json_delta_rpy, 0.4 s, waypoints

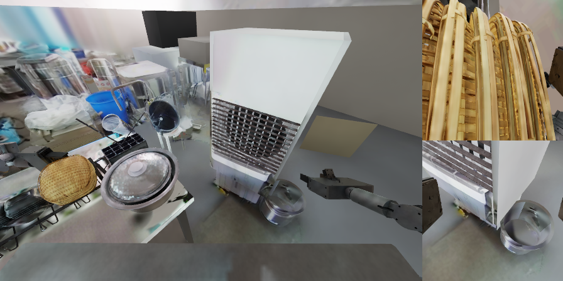R 433 -437 61, 78 1 -63, 1 -100 0, 78. L 471 593 104, -9 -99 11, 6 10 99, 78. Base. Camera 81 0 574, 75 0 -66, 0 -100 1

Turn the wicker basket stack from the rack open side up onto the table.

{"right": {"position": {"x": -0.7, "y": 1.8, "z": -0.2}, "rotation": {"roll": 0.0, "pitch": 0.1, "yaw": 0.1}}, "left": {"position": {"x": -1.4, "y": -0.9, "z": 4.2}, "rotation": {"roll": -1.0, "pitch": 1.3, "yaw": -1.0}, "grip": 0.14}}
